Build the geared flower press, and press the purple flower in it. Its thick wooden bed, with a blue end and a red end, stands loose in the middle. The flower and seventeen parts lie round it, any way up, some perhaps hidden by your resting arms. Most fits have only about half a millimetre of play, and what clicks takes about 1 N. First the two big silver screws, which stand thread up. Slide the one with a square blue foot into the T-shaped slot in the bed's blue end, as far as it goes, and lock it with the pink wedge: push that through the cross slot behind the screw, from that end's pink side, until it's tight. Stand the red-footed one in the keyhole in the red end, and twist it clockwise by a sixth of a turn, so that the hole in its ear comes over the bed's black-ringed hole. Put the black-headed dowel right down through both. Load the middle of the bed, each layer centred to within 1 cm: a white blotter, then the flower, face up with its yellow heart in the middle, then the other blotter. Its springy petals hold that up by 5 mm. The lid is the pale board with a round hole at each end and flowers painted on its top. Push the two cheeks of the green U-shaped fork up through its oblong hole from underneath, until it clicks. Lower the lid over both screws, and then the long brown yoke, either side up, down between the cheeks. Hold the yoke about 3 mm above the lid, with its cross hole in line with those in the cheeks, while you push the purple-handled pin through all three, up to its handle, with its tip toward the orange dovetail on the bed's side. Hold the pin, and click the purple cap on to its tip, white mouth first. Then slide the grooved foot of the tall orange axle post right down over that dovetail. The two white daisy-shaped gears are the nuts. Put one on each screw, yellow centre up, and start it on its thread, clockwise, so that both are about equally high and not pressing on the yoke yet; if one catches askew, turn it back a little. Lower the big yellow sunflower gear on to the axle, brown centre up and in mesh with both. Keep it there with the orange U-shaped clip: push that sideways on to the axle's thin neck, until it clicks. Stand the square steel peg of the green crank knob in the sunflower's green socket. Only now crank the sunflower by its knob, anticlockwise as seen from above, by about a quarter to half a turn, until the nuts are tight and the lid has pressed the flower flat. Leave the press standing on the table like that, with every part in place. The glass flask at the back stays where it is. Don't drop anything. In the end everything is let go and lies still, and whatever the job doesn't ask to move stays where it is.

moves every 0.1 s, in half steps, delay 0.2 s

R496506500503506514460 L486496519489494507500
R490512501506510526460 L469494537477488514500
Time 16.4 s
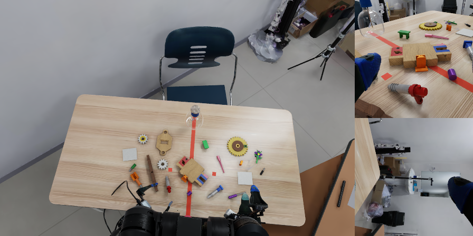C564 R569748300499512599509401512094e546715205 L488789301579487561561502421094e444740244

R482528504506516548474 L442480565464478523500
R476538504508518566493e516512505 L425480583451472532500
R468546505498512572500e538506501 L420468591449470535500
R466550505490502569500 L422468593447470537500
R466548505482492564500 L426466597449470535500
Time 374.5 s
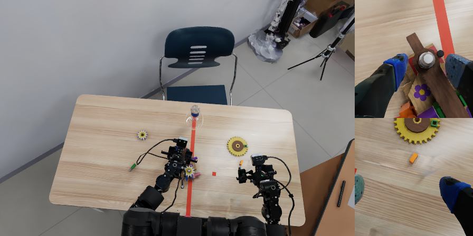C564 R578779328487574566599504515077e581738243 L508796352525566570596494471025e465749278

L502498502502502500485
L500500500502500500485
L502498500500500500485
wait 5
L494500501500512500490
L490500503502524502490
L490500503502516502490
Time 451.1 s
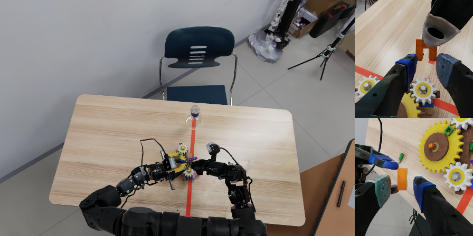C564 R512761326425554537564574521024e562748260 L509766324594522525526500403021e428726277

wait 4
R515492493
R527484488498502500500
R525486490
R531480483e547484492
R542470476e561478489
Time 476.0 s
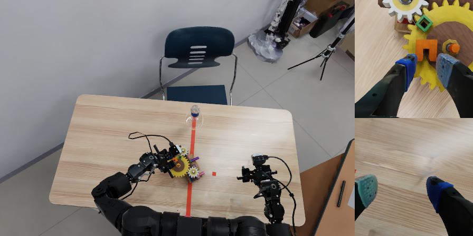C564 R578779329487574566599505515050e585734243 L492790335550582527553495415021e436730288

L511502483494492501490
L515500483494488501490
L511500483494478505490
L515500483494488503490
L513502487
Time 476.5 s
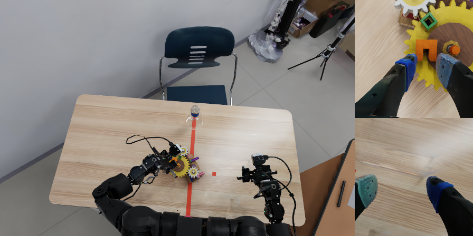C564 R578779329487574566599505515050e585734243 L494789333542585532566495425021e436730288

L507502493
L506502495
L506502495
L505500493
L505500493
L506502495
L506500495
L504500498
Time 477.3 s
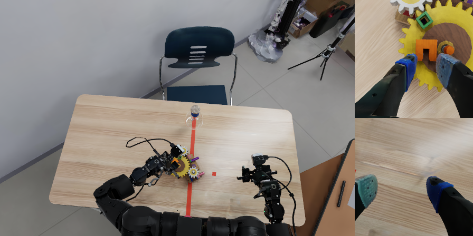C564 R578779329487574566599505515050e585734243 L495790332542585531567495426021e437731288

L504500498
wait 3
L498498502
L495498507
L491496511
L487494515502498502490
L483494516
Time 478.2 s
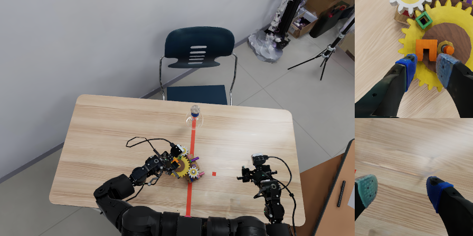C564 R578779329487574566599505515050e585734243 L495790332543585530566493425021e437731288

L483496514
L485500511
L487500509
L487500509
L485500509
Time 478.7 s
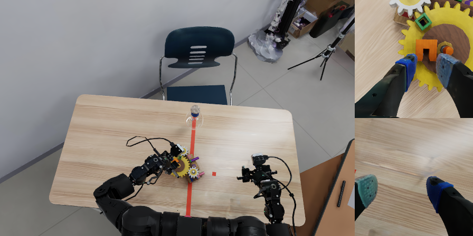C564 R578779329487574566599505515050e585734243 L495789333543585530566493425021e437731288

L485500509
L489500507
L492500505
L494500503
L496500502
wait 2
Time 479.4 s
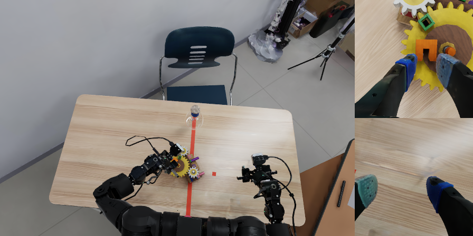C564 R578779329487574566599505515050e585734243 L494789333543585530566494425021e437731288

hold
L504502496
L507504491
L513504485
L515504483500504498490
L514506481
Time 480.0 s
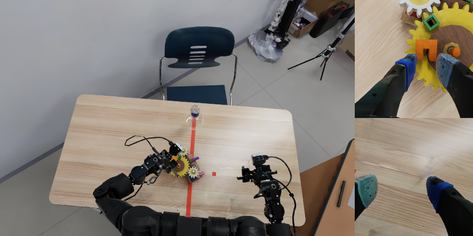C564 R578779329487574566599505515050e585734243 L494789334541585533567495426021e437731288

L513506485
L511502489
L509502491
L509502491
L509502491
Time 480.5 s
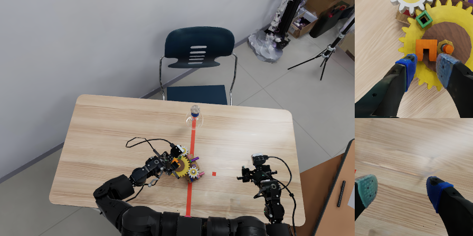C564 R578779329487574566599505515050e585734243 L494790332541585532567496426021e437731287

L509502493
L509502491
L507500493
L507500493
L506500495
L506500495
L506500495
L506500495
L506500495
L500498502
L497498506
L493496511
L489494515
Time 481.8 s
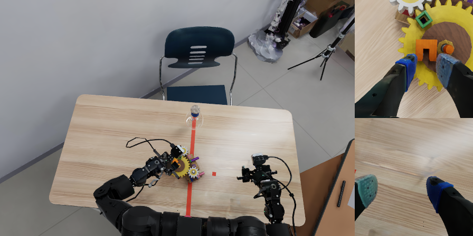C564 R578779329487574566599505515050e585734243 L495790332542585531566495425021e437731287

L485492517502496500490
L484492520502494502490
L483496516
L485496515
L485496513
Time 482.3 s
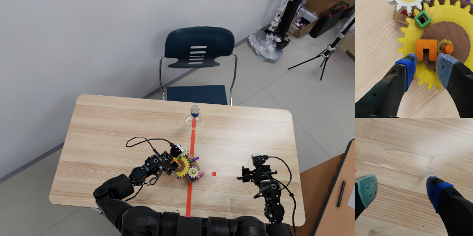C564 R578779329487574566599505515050e585734243 L495790332543585529566493425021e437731288

L485496513
L485496513
L485498515
L489498511
L491498507
L494498505
L496500504
hold
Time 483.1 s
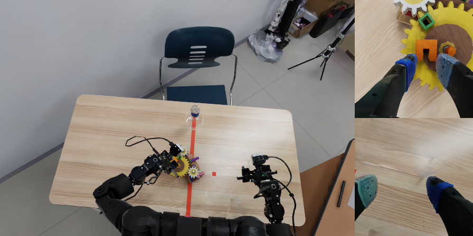C564 R578779329487574566599505515050e585734243 L494789333543585531566494425021e437731288

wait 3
L505502493
L509504491500502500490
L513506487
L515504485
L516506480498504496490
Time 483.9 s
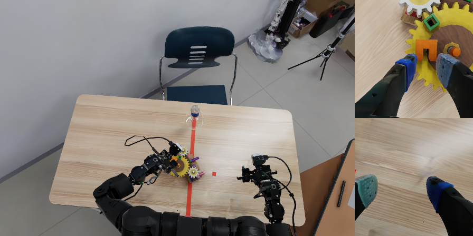C564 R578779329487574566599505515050e585734243 L494789334541585532567496426021e437731288

L516508480
L511506485
L509504487
L509502489
L509502491
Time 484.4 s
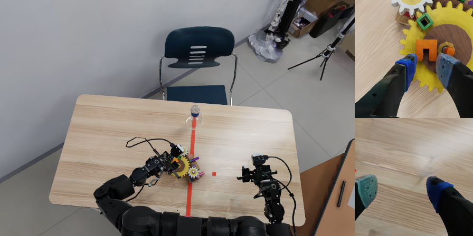C564 R578779329487574566599505515050e585734243 L495790333542585532567495426021e437731287

L509502489
L509502489
L509502491
L507502491
L507502491
L507502491
L502500498
L496498504500500500490
L491496511
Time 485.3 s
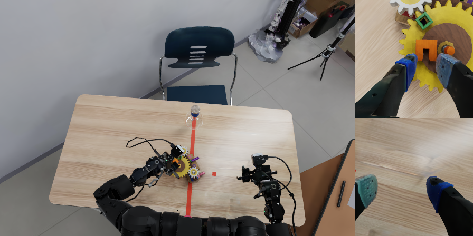C564 R578779329487574566599505515050e585734243 L495790332542585531566495425021e437731287

L487496517
L484494520
L480492524502494504490
L480494522504494504490
L481496518504494504490
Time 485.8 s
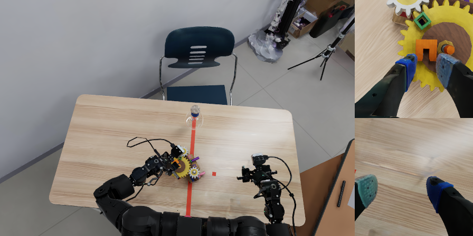C564 R578779329487574566599505515050e585734243 L495790332544585529565493424021e437731288

L483496518504496504490
L482496520504494504490
L481496518504494504490
L483496518504496504490
L485496515504496504490
L489498511
L493500507
L496500504
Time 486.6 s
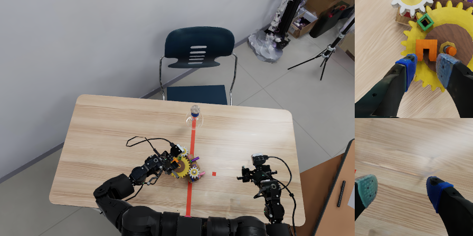C564 R578779329487574566599505515050e585734243 L494789333543585530566494425021e437731288

L498500502
L498500502
hold
hold
L505500493500498498490
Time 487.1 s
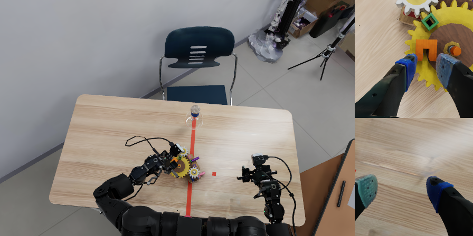C564 R578779329487574566599505515050e585734243 L494789333542585531566494425021e437731288

L511502489
L515502485500500496490
L515504483500500496490
L515506483
L515506483500498498490
L515504485
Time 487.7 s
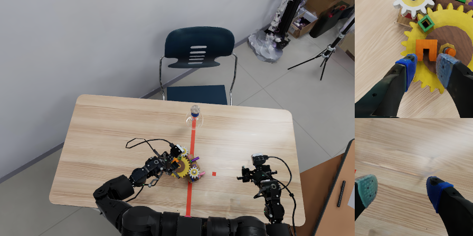C564 R578779329487574566599505515050e585734243 L495790332542584533568495427021e437732287

L513504487
L509502489
L509502489
L509502489
L509502491
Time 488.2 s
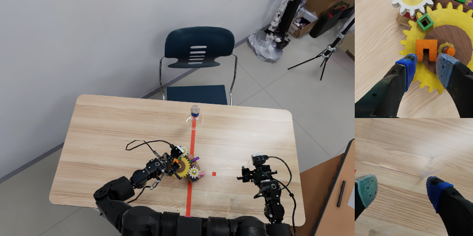C564 R578779329487574566599505515050e585734243 L495790332541584535570496429021e437732286

L509502491
L507502491
L507502491
L507502491
L507502493
L507500493
L506500495
L504500498
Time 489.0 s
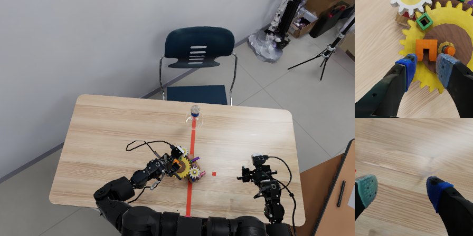C564 R578779329487574566599505515050e585734243 L496790331542584535569495428021e437732286

hold
hold
L506500495
L509500491
L513502487
L513502487
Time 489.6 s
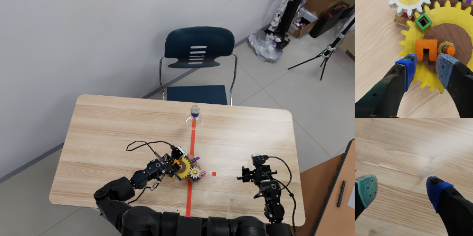C564 R578779329487574566599505515050e585734243 L497790330542584535569495428021e437732286

L511500487
L511500489
L511500489
L509500491
L505500493
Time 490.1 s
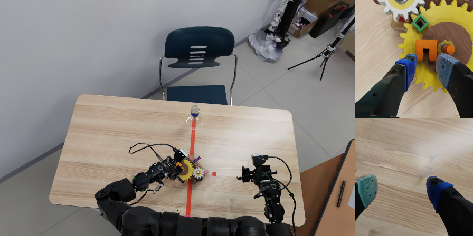C564 R578779329487574566599505515050e585734243 L499790328542584534569495428021e438733286

L502500498
hold
hold
L489500511
L482500520502498500490
L480500522
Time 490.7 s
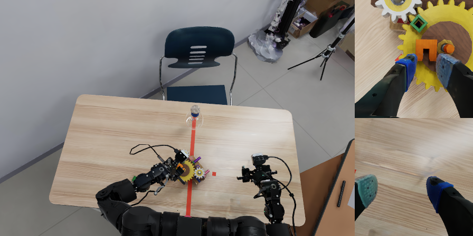C564 R578779329487574566599505515050e585734243 L500790327543584534568494427021e438734285

L476500524502494504490
L472498527504494504490
L466500525505490506490
L466504521503488506490
L473500516503484506490
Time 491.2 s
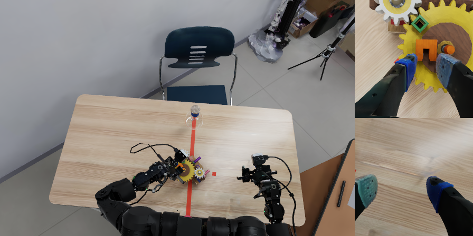C564 R578779329487574566599505515050e585734243 L500790327545583532567491426021e438733285

L479496516505478506490
L483496512505472506490
L485496509505468506490
L487496509504478504490
L487496511504490504490
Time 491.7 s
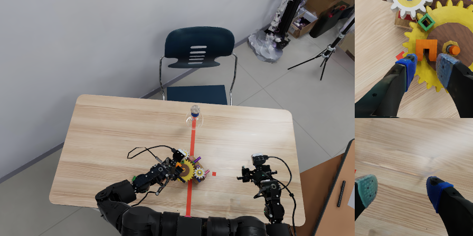C564 R578779329487574566599505515050e585734243 L499790327538584539579492439021e438734284

L481498518505494506490
L481498518505494506490
L481498518504494504490
L481498518504494504490
L483498516502496504490
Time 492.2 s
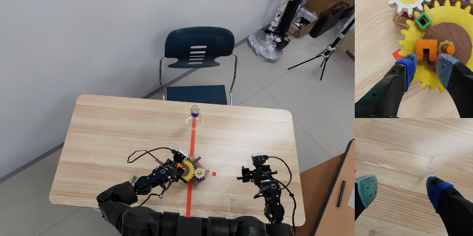C564 R578779329487574566599505515050e585734243 L500790326538584540580492441021e439735284

L487498511
L493500507
L496498502
L498500502
hold
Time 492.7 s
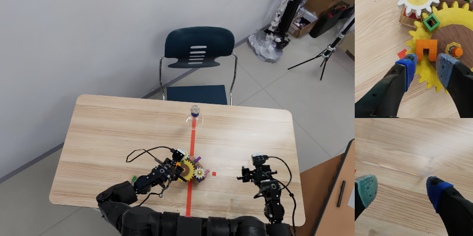C564 R578779329487574566599505515050e585734243 L499790327536584541581493442021e439735284

hold
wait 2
L506500495
L509502489
L511502485
L511502487
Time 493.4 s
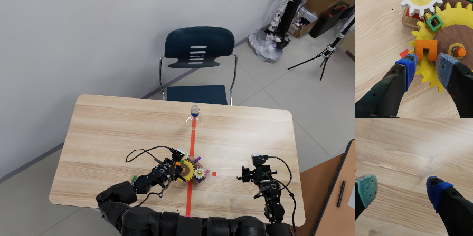C564 R578779329487574566599505515050e585734243 L498790328535584542582495443021e439735284

L513504487
L515502487
L515502485
L511502487
L507502491
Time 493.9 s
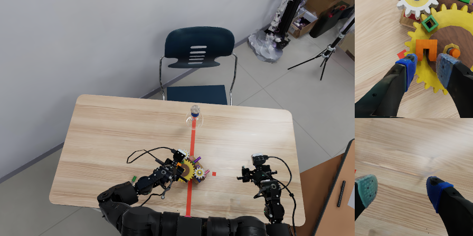C564 R578779329487574566599505515050e585734243 L500790327535583543582495443021e439736284

L505502493
L505500493
L503502494
L503502494
L504502496
L504500496
hold
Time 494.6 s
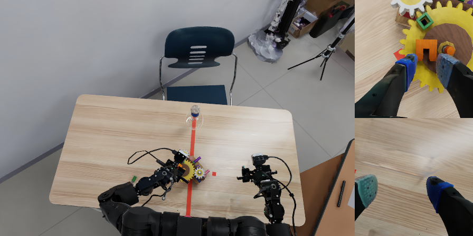C564 R578779329487574566599505515050e585734243 L501790326535584542582494443021e440736284

hold
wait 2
L506500495
L509500493
L509500493
L507500493
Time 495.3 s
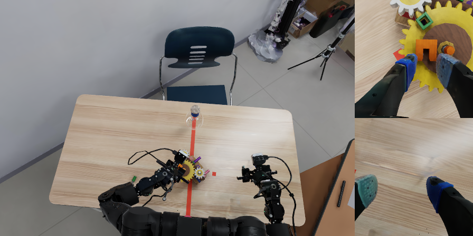C564 R578779329487574566599505515050e585734243 L501790326534584543582495444021e440736284

L507502493
L507502493
L507500493
L507500493
L507500493
L507502493
L505500493
L506500495
hold
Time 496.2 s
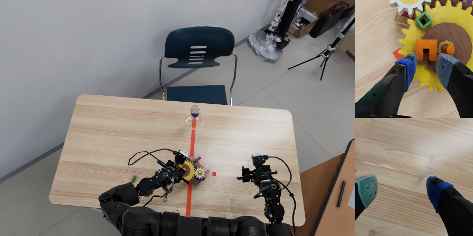C564 R578779329487574566599505515050e585734243 L501790325534584542582495443021e440736284

hold
hold
hold
L498496504
L493494509
L487492515
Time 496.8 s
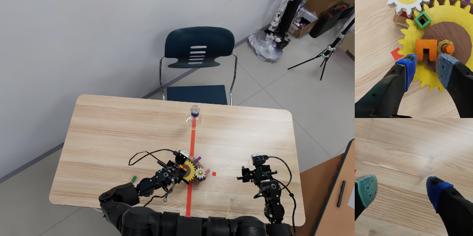C564 R578779329487574566599505515050e585734243 L502790325535584541582494443021e440736284

L482490522506496501490
L474492528508494505490
L476492526506494503490
L476494524506494503490
L476496522507492505490
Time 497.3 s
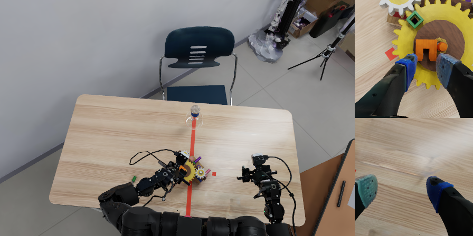C564 R578779329487574566599505515050e585734243 L503789324538584539580491440021e440736284

L478496520507492505490
L480496520505494506490
L480498520505494506490
L483498516504494504490
L487500507
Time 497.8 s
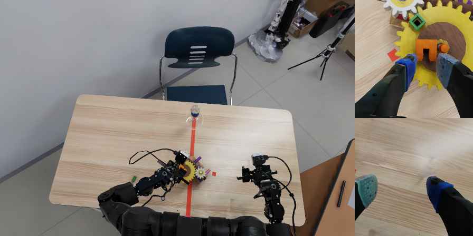C564 R578779329487574566599505515050e585734243 L502789325538583541580493441021e439736284

L492500505
hold
hold
hold
hold
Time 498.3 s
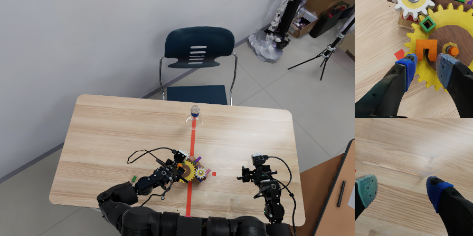C564 R578779329487574566599505515050e585734243 L500789326536583542582494442021e439735284

L506502495
L509504491502498498490
L513506487500498496490
L515506483498498496490
L517504482499500494490
L517504482
L511504485
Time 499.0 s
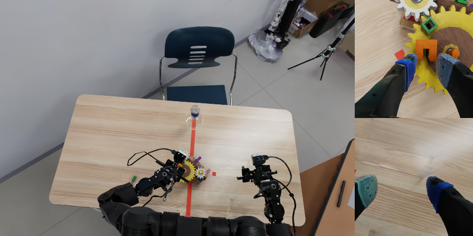C564 R578779329487574566599505515050e585734243 L502789326536582545584494445021e440736283

L507502491e505510490
L505500493e505510490
L505502493
L507502493
L508500495
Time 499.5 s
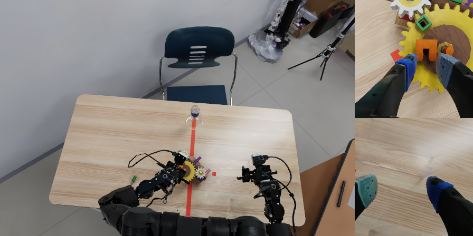C564 R578779329487574566599505515050e585734243 L502790325536582545583493445021e440738281

L504500496
L504500498
L504500496
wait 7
L506498497
L512498495
L514498497
L518496496
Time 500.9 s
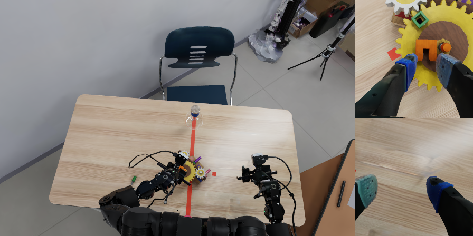C564 R578779329487574566599505515050e585734243 L503790324536582544583493445021e441738281

L516498497
L517498492e515514489
L517498490e515516487
L521502486
L517500490
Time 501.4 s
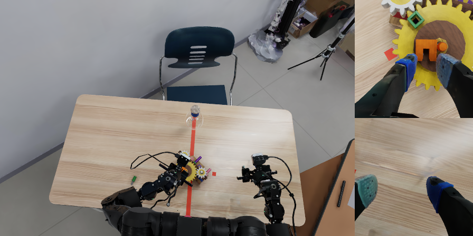C564 R578779329487574566599505515050e585734243 L505790323535582545584495446021e442740280

L513500493
L507500493
L508500495
L508500495
L508500495
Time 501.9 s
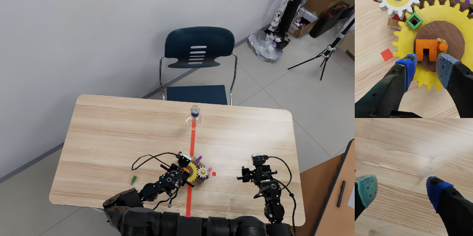C564 R578779329487574566599505515050e585734243 L506790322535582545584494446021e443741279

L506500495
L504500496
L504500496
L496500500
L488498503498500502490
L482498506
L477498510
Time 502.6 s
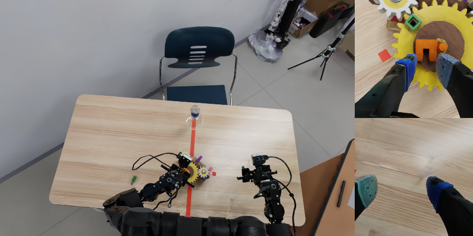C564 R578779329487574566599505515050e585734243 L507790322537582544583493445021e443741279

L473500512502494504490
L473500514502492504490e497502486
L475506514503482506490e509512483
L475512514503472506490
L485510507500482504490
